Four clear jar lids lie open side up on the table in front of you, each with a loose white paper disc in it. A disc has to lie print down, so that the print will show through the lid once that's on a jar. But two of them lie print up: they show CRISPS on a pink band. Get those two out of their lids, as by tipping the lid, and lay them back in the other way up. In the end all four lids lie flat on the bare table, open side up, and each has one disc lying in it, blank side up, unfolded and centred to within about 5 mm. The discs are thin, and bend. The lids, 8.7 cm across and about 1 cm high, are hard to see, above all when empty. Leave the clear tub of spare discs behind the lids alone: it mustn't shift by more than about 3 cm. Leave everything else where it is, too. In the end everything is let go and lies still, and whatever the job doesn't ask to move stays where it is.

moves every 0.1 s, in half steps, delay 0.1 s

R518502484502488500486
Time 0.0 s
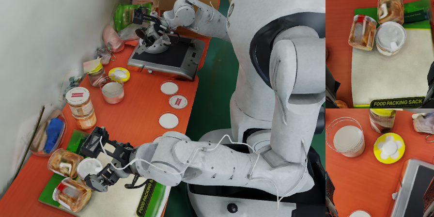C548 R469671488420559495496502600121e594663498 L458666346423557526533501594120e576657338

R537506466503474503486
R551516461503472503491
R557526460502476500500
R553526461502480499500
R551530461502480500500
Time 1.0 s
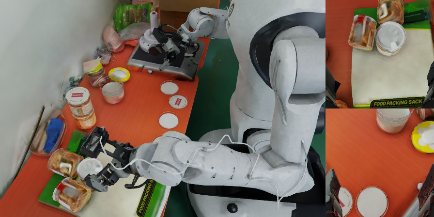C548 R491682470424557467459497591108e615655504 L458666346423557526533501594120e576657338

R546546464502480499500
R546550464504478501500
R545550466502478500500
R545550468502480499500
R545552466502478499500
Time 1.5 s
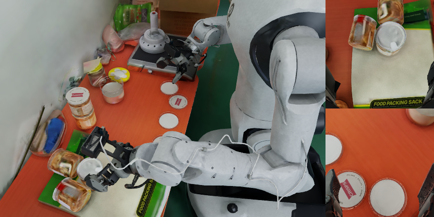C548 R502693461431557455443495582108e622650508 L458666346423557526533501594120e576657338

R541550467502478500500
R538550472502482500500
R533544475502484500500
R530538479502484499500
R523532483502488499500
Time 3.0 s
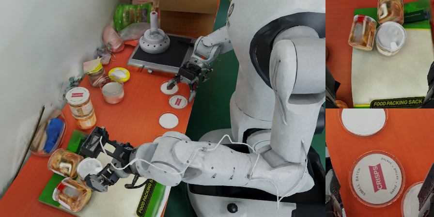C548 R517712450447557437419491559108e619648515 L458666346423557526533501594120e576657338

hold
hold
R507502498500484500500
R509506496500468500500
R501510502502464500500
R497512503502462500500
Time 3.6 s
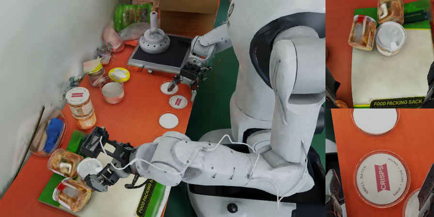C548 R519713449458557429411491545108e613648519 L458666346423557526533501594120e576657338

R497514503502462500500e419492552
R495514505501464502500e413488551
R499516506502462500500
R497516503502462500500
R493510502501462502500e414490522
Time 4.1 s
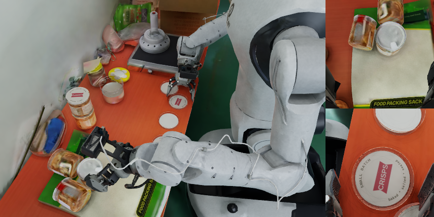C548 R521716449482557420402491516108e597647528 L458666346423557526533501594120e576657338

R493506502502462500500e410482523
R494510507504478501500
R491512504501494502500
R500510502500500500494
R500504500500500500494e490492508
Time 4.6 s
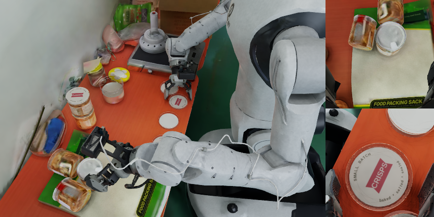C548 R520719451501558418401490492107e581645531 L458666346423557526533501594120e576657338

R499500498500500500488e490492508
R500502502500500500488
R500500500500500500488
R500500500500500500488
R500500500500500500488
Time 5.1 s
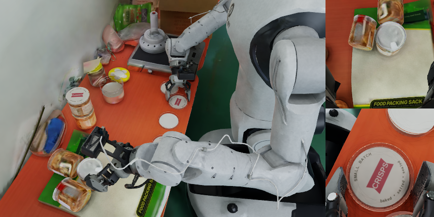C548 R520719450501557418401491493089e580645532 L458666346423557526533501594120e576657338

R500500500500500500488
R500500500500500500489
R500500500500500500494
R500500500500500500494
R498482500502504507494
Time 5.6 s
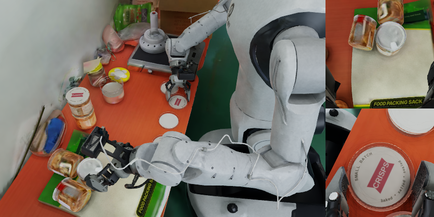C548 R520719450501557418401491492087e581644532 L458666346423557526533501594120e576657338

R498466500503506511504
R489444495506510518500
R477432492510514525500e520456538
R459442482510514527500e502470525
R450466477511512523500
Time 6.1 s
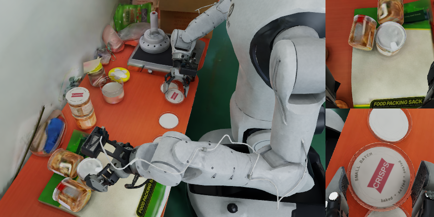C548 R515708449483561423403475501087e585640537 L458666346423557526533501594120e576657338

R460480480504508516500
R454484476504508516500
R437492478509512521500
R450488477504510517500
R452492476504510517500
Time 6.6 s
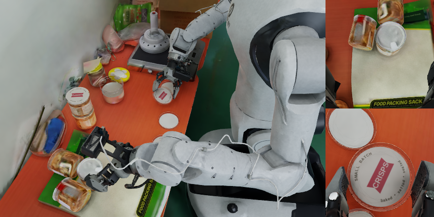C548 R502705445466562430409459508087e583642534 L458666346423557526533501594120e576657338

R440498475509512521500
R454496476506508516500
R452496478504508516500
R439500479507512520500
R451498480506510516500
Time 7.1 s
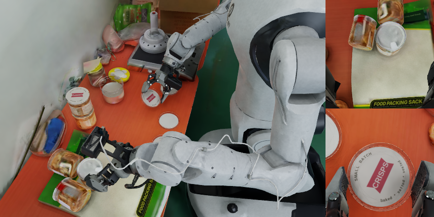C548 R488704440449560438418444513087e580648528 L458666346423557526533501594120e576657338

R462500480505508514500
R461500484505508514500
R465500483503506511500
R470500487504506509500
R476500490504504507500
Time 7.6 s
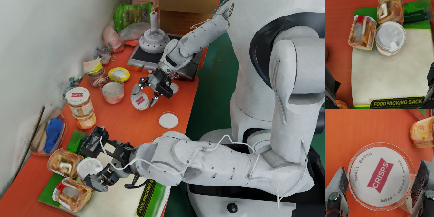C548 R478705436439556444426435516087e576653521 L458666346423557526533501594120e576657338

R482500489504504509500
R483500494503506511500
R487502493502506509500
R489504493504506507500
R489502493504506509500
